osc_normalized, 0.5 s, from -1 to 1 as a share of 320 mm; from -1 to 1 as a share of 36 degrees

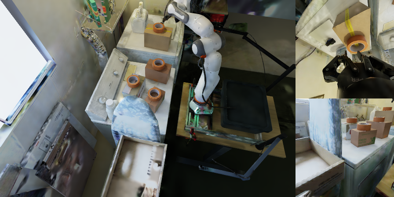R 454 -573 364, 48 -27 -83, 50 87 0, 46. Camera 277 834 1257, 13 -50 -85, -97 -24 -1

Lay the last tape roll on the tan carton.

[-0.001, 0.000, -0.002, 0.000, 0.000, -0.002, -0.05]
